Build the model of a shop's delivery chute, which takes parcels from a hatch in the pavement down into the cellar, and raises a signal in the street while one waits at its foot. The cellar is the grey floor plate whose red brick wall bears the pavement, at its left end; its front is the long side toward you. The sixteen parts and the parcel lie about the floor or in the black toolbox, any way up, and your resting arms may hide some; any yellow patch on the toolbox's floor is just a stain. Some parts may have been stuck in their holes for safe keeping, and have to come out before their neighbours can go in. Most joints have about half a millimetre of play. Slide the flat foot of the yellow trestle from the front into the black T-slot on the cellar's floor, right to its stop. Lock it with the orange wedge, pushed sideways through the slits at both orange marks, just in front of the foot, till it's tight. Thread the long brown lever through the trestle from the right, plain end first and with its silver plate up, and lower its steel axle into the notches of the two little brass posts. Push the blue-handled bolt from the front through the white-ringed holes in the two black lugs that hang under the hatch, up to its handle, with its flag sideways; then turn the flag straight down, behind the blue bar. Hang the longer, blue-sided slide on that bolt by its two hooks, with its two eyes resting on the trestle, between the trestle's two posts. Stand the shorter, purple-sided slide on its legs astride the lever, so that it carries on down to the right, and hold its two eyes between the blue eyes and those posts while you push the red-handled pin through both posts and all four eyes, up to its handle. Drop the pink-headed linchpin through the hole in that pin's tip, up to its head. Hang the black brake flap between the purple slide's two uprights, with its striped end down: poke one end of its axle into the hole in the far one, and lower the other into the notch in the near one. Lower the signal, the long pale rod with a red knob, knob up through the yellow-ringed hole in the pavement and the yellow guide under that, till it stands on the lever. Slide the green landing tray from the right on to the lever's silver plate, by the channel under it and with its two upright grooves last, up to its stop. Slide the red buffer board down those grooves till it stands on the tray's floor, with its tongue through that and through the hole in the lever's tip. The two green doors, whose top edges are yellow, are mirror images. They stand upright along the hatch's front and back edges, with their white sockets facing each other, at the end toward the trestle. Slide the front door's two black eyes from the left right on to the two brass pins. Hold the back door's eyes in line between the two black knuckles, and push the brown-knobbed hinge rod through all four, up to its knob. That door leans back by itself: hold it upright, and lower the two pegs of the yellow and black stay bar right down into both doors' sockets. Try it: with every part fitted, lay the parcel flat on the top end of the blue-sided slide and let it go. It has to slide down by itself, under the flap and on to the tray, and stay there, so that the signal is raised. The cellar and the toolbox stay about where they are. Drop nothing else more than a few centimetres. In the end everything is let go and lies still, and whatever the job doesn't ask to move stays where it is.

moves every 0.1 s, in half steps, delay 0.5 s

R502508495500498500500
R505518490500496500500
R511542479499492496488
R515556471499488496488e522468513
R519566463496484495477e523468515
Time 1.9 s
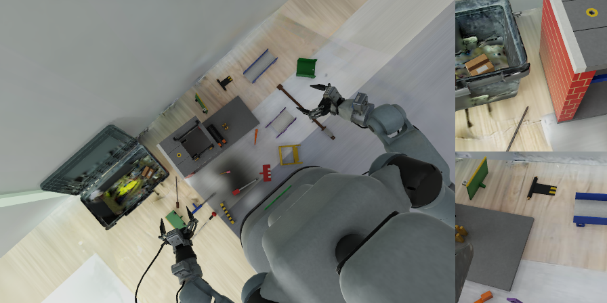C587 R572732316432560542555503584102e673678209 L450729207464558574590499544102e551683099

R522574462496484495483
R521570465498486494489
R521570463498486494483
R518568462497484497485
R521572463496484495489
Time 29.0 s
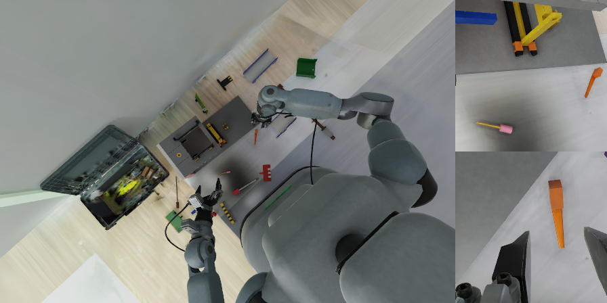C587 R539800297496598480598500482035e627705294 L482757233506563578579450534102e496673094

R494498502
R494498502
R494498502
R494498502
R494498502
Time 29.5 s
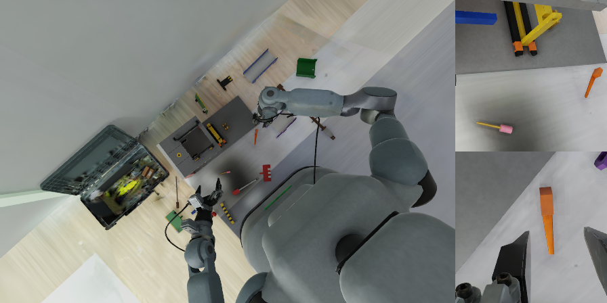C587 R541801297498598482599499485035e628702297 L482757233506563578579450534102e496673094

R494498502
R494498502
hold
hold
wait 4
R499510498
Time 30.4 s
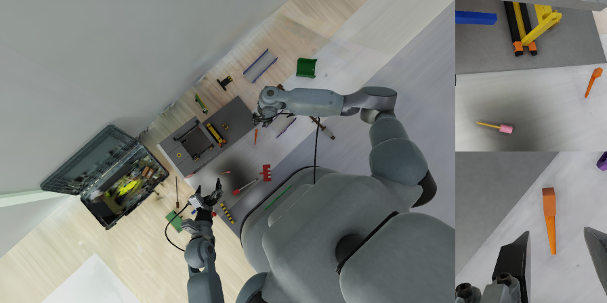C587 R540800298498598482599500485035e628702297 L482757233506563578579450534102e496673094

R501520496
R503542490502500499500
R505556485502500499500
R507544483e493504498
R507536489502498499500e494500502
R504534499
R504534494
R504528492
R506524494
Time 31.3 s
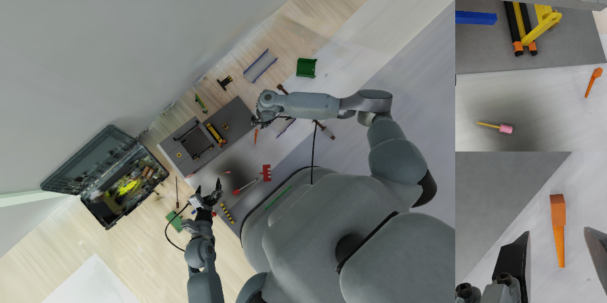C587 R539809295497598482599500484035e626704295 L482757233506563578579450534102e496673094

R507520495
R506518494
R504516494
R504514494
R505514496
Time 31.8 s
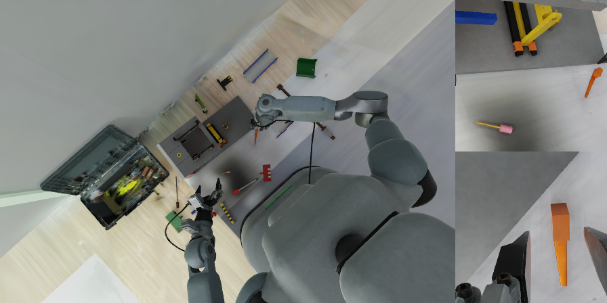C587 R539815295496599484599501485035e624705294 L482757233506563578579450534102e496673094

R504514494
R504508494
R505504496
R503502497
R503502497
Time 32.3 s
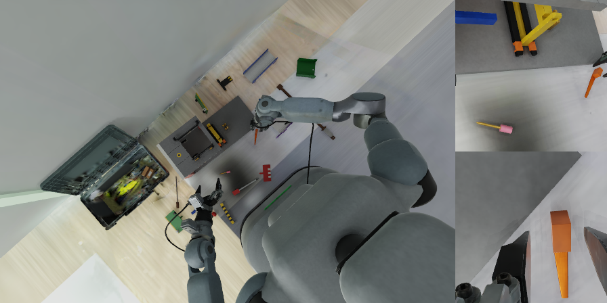C587 R539819295496599484599501484035e623706294 L482757233506563578579450534102e496673094

R503502497
R504502499
R504502499
R504502499
R503502497
R503502497
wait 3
R502500499500500500465
R500500500500500500465
R500500500500500500476
R500500500500500500489
R501500502500500500489
R501500502500500500489
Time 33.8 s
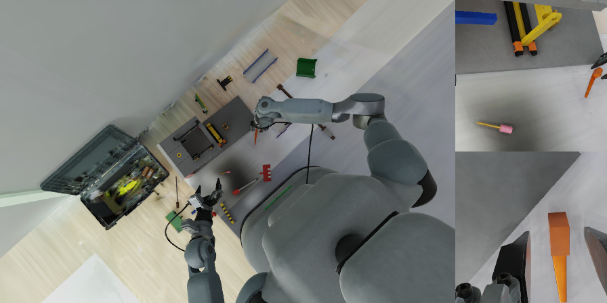C587 R539820294497599484599501485024e623707293 L482757233506563578579450534102e496673094

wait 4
R501496502 L503504503501502502500
R501492502 L505508507504502505500
R498476501 L511520513506506511500
R494462500 L517528517507508514500
R475454503501506502490 L526538525509512520500
R462454505501512502490 L530546530511514526500
R439462503501520502490 L535552532514516527500
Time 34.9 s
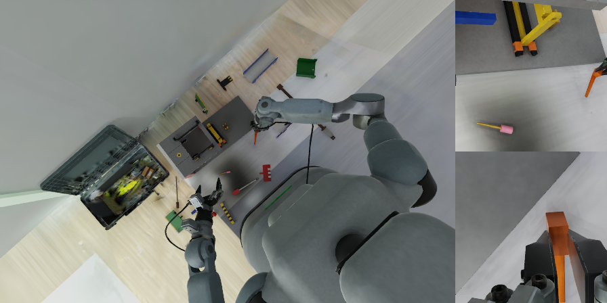C587 R540819294497599484599500485011e623706293 L482758234506562578581451533102e496674095

R426470501499526503490 L536554534515516529500
R422486503499532503490 L535556532513516529500
R429498509500538500490 L536556534512516528500
R444504505500538500490 L534556535512516528500
R456502503499538503490 L533558533513516529500
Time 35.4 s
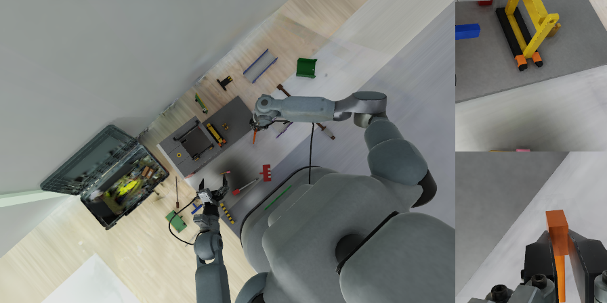C587 R535811294497599484597500477011e621707294 L488767241502555584593468518102e498683099

R470502505498540501490 L533558533513516529500
R476502498498540501490e491512482 L532560531513516529500
R478504497498536501490 L531558532513516529500e530552547
R482508498500530500490 L528558530512514528500e528548547
R487506498500518500490 L515538518506508517500
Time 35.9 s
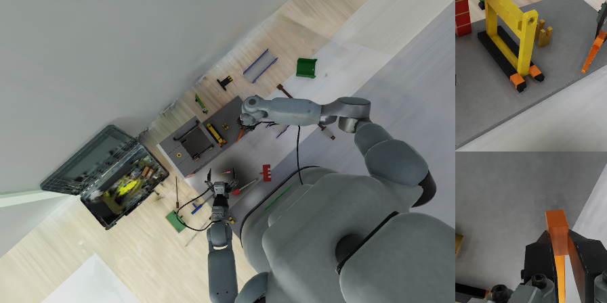C587 R519810295491599486585501447011e612711290 L496779250502544590600494501102e503696107

R491508499498512501490 L512534515505508513500
R492510501500512500490 L513528519508508516500
R493510498500510500490e493516475 L518532519505508515500
R494508496500506500490e495514474 L512524510503506509500
R497508497 L508516510503504509500
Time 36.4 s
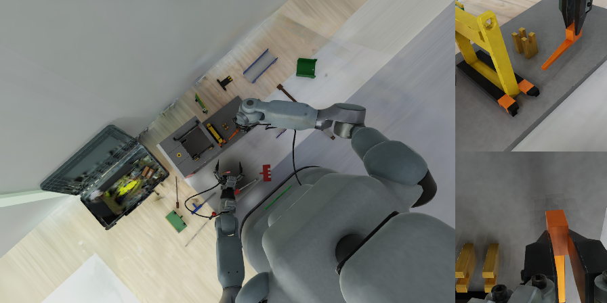C587 R514812295487599489567500426011e609715285 L504791258505534594597520488102e508708117

R497508499 L508516510503504509500
R498506501 L510514509505504507500
R496506499499502503490 L505512509504502505500
R496506499e498510482 L506512506502502506500
R499504498e498510482 L506508504
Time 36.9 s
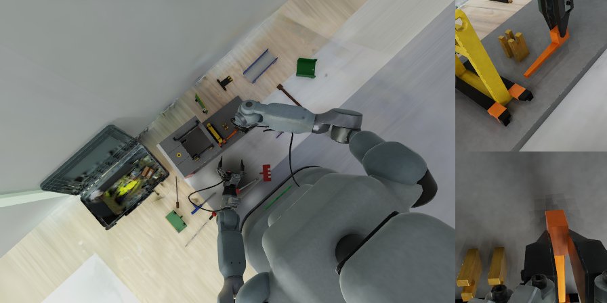C587 R513814294487599489562500422011e608717281 L507797261507530595593532483102e509712123

R499502496 L504506505501502504500
R500504500 L505508509501504504500
R497504499 L505506507
L503504503
L504502501
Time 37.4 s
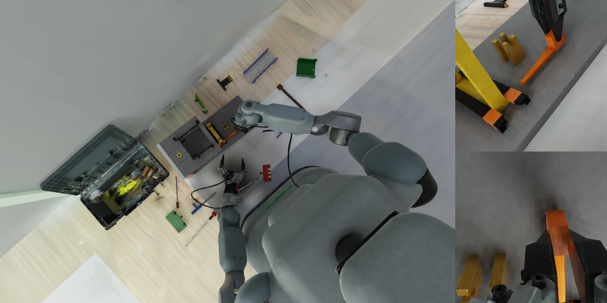C587 R512816294486598489562500421011e607718280 L509799262507529595591536482102e510714126

L503500501
hold
hold
hold
hold
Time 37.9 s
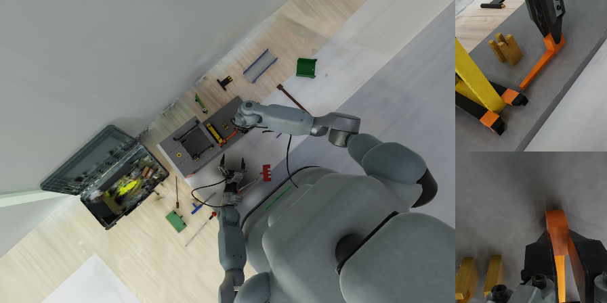C587 R513816294486598489562500421011e607719278 L509800263508528596590538481102e510715127

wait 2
R497500499501500497490
R494500496
R493502492
R494502494
R492502495
R489500493
R491500493
R494500496
R496500499
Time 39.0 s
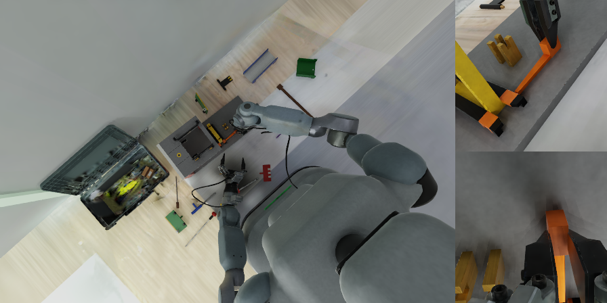C587 R511817293487599489562500421011e605719278 L509800263508528596590538481102e510715127

hold
hold
hold
hold
hold
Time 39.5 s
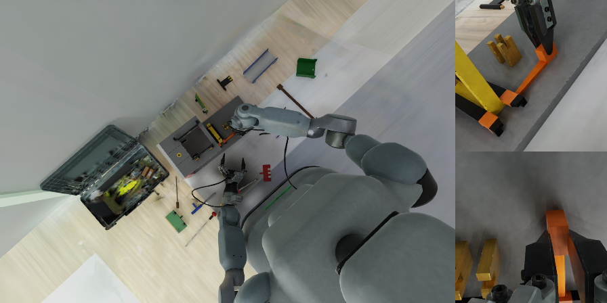C587 R509817292487599489562500421011e604719277 L509800263508528596590538481102e510715127

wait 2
R497500497
R494500496
R490500489
R485500488
R482500485
R482500485
R482500485
R482500485
R484500486
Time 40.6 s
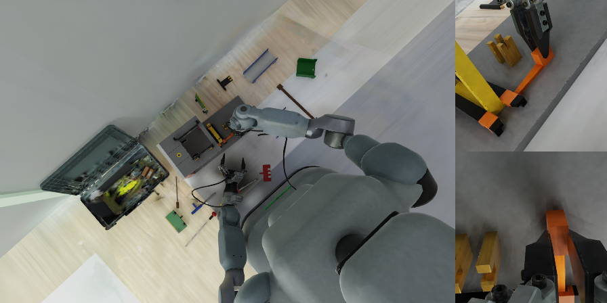C587 R507817290487599489562500421011e602719277 L509800263508528596590538481102e510715127

R484500486
R487500488
R488500490
R489500493
R491500493
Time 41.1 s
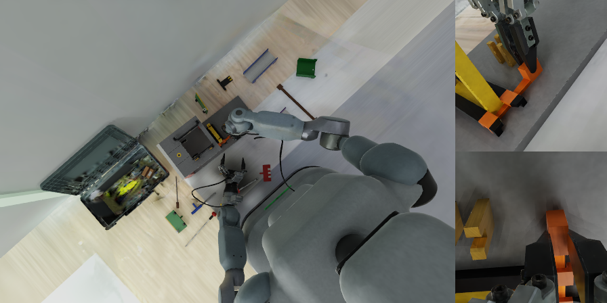C587 R503817287487599489562500421011e598720275 L509800263508528596590538481102e510715127

R494500494
R491500493
R488500491
R488500491
R488500490
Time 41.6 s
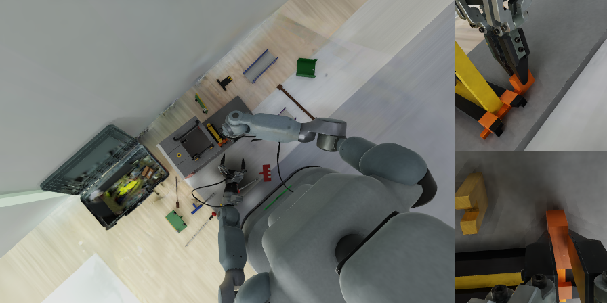C587 R500817284487599489561500421011e596720275 L509800263508528596590538481102e510715127

R488500490
R488500490
R488500490
R488500490
R488500490
